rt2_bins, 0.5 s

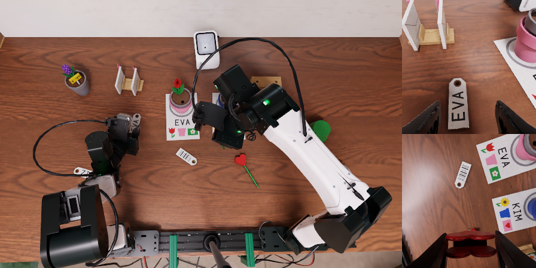R 268 -19 247, 8 32 -95, 96 -26 -1, 40. L 355 247 78, 83 -24 -50, -26 -96 3, 47. Camera 32 51 926, 33 -3 -94, -2 -100 3

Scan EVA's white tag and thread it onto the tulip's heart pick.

0 128 128 128 128 128 128 255 131 130 118 131 128 134 121
